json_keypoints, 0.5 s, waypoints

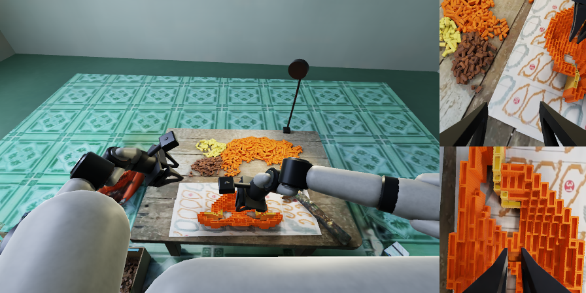R 396 7 40, -2 44 -90, 100 4 0, 12. L 461 190 134, 26 -66 -71, -93 -36 0, 49. Base. Camera 66 58 641, 70 1 -71, 0 -100 -1
{"right": {"points": [398.4, -45.1, 148.1, 379.8, 6.8, 40.2, 412.1, 8.2, 40.2]}, "left": {"points": [430.1, 269.0, 219.0, 428.7, 177.3, 134.2, 493.0, 202.4, 134.1]}, "base": [0.0, 0.0, 0.000]}

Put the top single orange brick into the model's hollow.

{"right": {"points": [398.2, -44.0, 142.3, 381.0, 7.3, 34.1, 411.8, 8.6, 34.2]}, "left": {"points": [430.8, 268.0, 219.9, 428.1, 176.6, 134.6, 493.9, 202.2, 134.3]}}
